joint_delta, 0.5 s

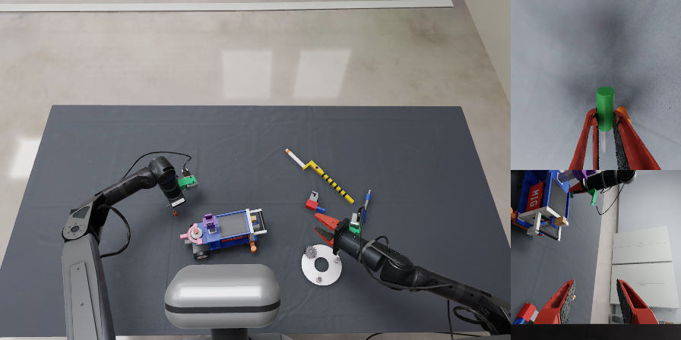R joints 26 91 -28 -66 -23 158, 353 -226 291, 65 68 -35, 39 10 91, 50. L joints -27 157 -105 12 79 10, 525 217 59, 0 -2 -100, -88 -47 1, 12. Camera 65 -30 1208, 45 -3 -89, -3 -100 2

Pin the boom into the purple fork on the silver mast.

R500500500500500500501 L484495504492510497488
